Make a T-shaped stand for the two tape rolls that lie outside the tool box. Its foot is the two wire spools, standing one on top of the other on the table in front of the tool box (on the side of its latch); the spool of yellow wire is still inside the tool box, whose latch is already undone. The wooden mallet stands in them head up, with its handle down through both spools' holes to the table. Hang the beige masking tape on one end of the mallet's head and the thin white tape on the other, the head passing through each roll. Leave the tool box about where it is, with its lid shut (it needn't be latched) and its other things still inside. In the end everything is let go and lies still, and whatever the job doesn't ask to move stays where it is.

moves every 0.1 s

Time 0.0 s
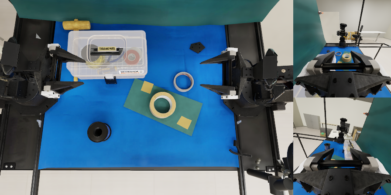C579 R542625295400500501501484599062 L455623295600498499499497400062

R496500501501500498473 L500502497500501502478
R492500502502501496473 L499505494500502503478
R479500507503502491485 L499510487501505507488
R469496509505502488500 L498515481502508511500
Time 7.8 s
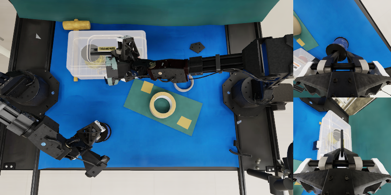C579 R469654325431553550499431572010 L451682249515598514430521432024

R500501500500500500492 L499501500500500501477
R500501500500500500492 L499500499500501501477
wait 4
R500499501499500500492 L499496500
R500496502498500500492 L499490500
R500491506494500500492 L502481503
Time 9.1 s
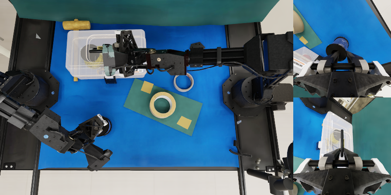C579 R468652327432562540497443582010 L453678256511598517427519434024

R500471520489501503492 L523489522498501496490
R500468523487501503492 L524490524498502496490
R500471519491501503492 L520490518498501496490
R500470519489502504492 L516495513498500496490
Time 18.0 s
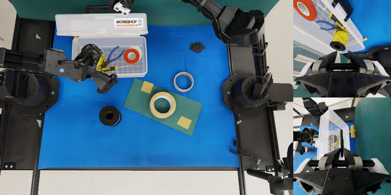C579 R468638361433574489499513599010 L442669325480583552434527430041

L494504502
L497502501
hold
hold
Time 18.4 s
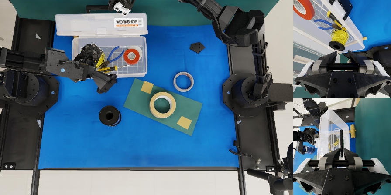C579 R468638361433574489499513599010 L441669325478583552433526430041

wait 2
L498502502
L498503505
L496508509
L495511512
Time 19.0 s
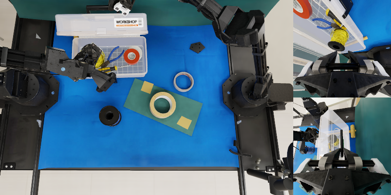C579 R468638361433574489499513599010 L439671327477583552434526430042

L495513512
L497512510
L498510507
L499507505
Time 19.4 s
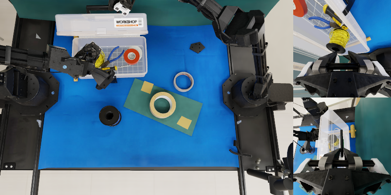C579 R468638361433574489499513599010 L438675330477583552433525430042

L499506504
L499506504
L499507504
L499507505
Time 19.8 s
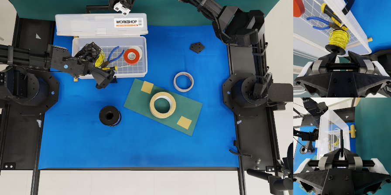C579 R468638361433574489499513599010 L438678332477583552433525430042

L499504504
L500503503
L499502502
L499502501
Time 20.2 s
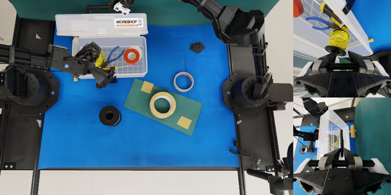C579 R468638361433574489499513599010 L437679332478583552433525431042

hold
hold
hold
L499500501501499499460
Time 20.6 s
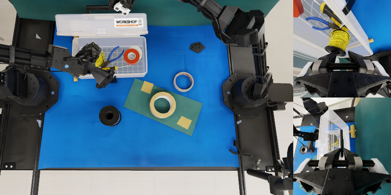C579 R468638361433574489499513599010 L437679332478583552433525430042

L499500501501500500460
L500500500500500500473
L500500500500500500474
L500500500500500500474
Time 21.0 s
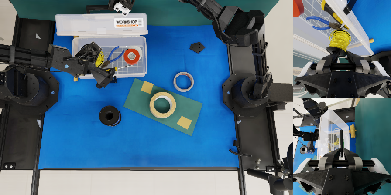C579 R468638361433574489499513599010 L438679333478582552433526430027

L500500500500500500474
hold
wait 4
L500495500
L500490500
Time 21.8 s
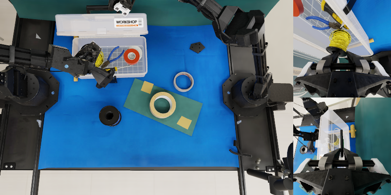C579 R468638361433574489499513599010 L437679333477582552433526430027

L500481492
L503472485
L507466478501501497490
L511463474500502496490
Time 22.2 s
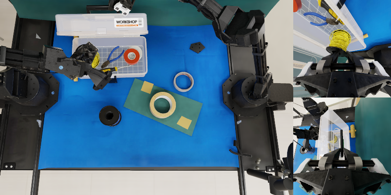C579 R468638361433574489499513599010 L435672328474582551434524429027

L511459481500503496490
L509455489500502497490
L511457490501499497490
L512461488501497496490
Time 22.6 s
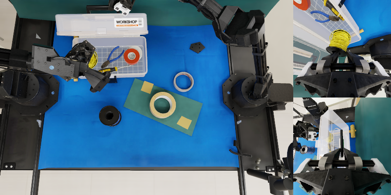C579 R468638361433574489499513599010 L436660324473582551435523428027

L518471476501494496490
L521480466500490496490
L520487469500492497490
L520490468500491497490
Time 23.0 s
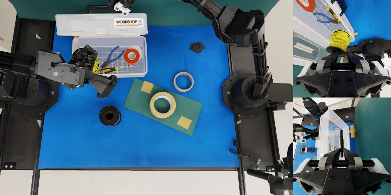C579 R468638361433574489499513599010 L440655314468582548444525421027

L521491465500489497490
L523490460500488498490
L517492470500492498476
L517491470500492498476
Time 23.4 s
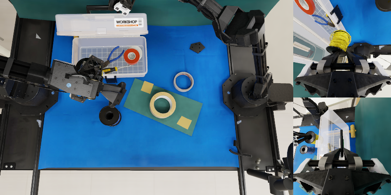C579 R468638361433574489499513599010 L445654303461582543456525414026

L519491466500489497476
L521491460500488497490
L516492468499493497490
L516491468499492498490
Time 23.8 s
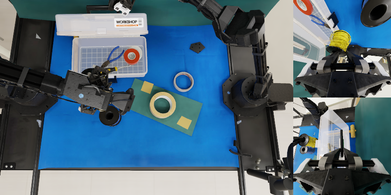C579 R468638361433574489499513599010 L450654293456581538469526409026

L518490464500489497490
L520490459500487497490
L515491468499493498490
L514491468499492498490
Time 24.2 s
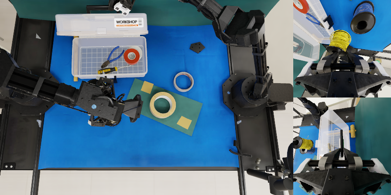C579 R468638361433574489499513599010 L454653283451581533481527406026

L516490465499489497490
L517489462499489497490
L513489469498493497490
L511490473498494497490
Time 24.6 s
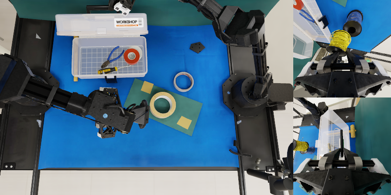C579 R468638361433574489499513599010 L459653273447581526494527404026

L510490476499494497490
L509490478499495497490
L507490480499497497490
L506490483498498497490
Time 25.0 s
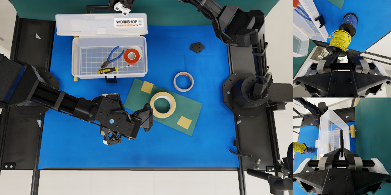C579 R468638361433574489499513599010 L462653267446581522502528404025

L504492487498498497490
L503495489498499497490
L503497491499499497490
L504497491499500497490
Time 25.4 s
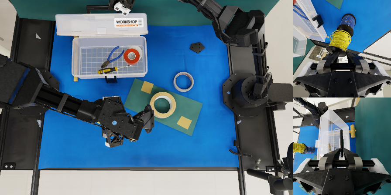C579 R468638361433574489499513599010 L463654265444581520505528404025

L503496492499501497490
L502495492498501496490
L501493493498501496490
L501492494498501497490
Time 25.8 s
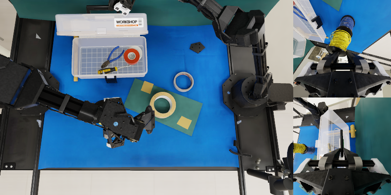C579 R468638361433574489499513599010 L463655264445581520505527404025

L500491495499501497490
L500491495499501497490
L500491495
L500491495
L500491496
L501492497
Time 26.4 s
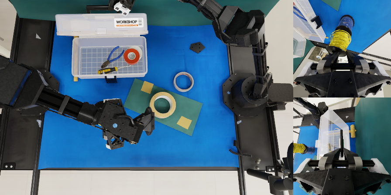C579 R468638361433574489499513599010 L463655263446581520505527404025

L500492498
L500494499
L500496500
hold
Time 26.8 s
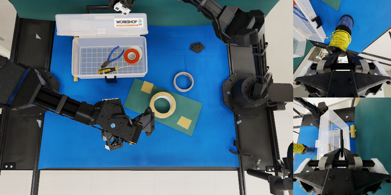C579 R468638361433574489499513599010 L463654263447582520505526404025

hold
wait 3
R500500498501500500491 L501502500
R500499496503500500491 L500505501
R500499490506500500491 L501510502
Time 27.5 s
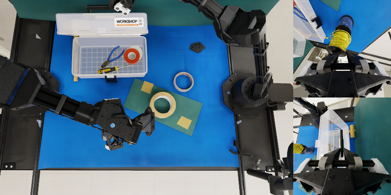C579 R468638362433574491499512599010 L463653263447583520505526404025

R499499484509499501491 L500515502501500500490
R498499475512498501491 L499516503
R498501468515498500491 L498516503
R498504464516498500491 L498513503
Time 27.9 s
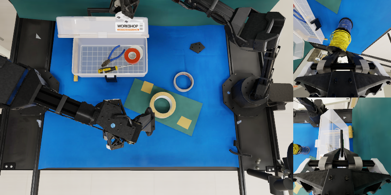C579 R469637356432574503501496600010 L464656263449584519506526404025

R497507463517498500491 L498512502
R498510464517498499491 L498510502
R498512465517498499491 L498509502501500503490
R498514466517498499491 L497508502501500503490
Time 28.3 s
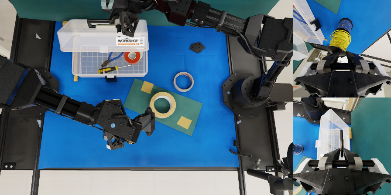C579 R469638346432571518501476597010 L464657263449584519506526403025

R498516466517498499491 L497508502501500503490
R498519466517498499491 L497508502501500503518
R498520466518497499491 L498507502501500502518
R497522467518497499491 L499507502501500502514
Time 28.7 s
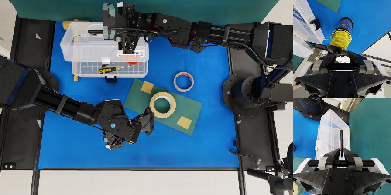C579 R470642338432566533502458591010 L463658263448583520505526404041

R497524468518496499492 L500506501
R497518475513496498492 L500504500
R497517477512496498492 L500502500
R498518480512497498492
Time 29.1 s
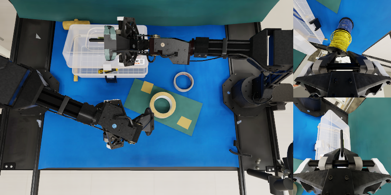C579 R470646334432561541502446584010 L463659263447583520505527404042

R497520479511497498492
R497518481508496498492
R497518483507496497492
R497520483507497497492
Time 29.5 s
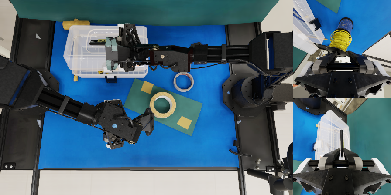C579 R470647331431556546503439579010 L463659263447583520505527404042

R497521483507497497492
R497523482507497496492
R497523484505497496492
R497525484505497496492
